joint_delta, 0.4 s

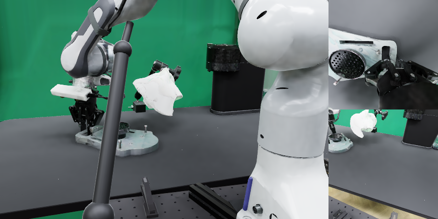R joints 24 48 9 -93 -9 142 74, 588 368 17, 2 2 -100, 61 79 3, 22. Camera -428 332 380, 94 -22 -27, -23 -97 2

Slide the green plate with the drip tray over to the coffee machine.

R450358510248486592429478
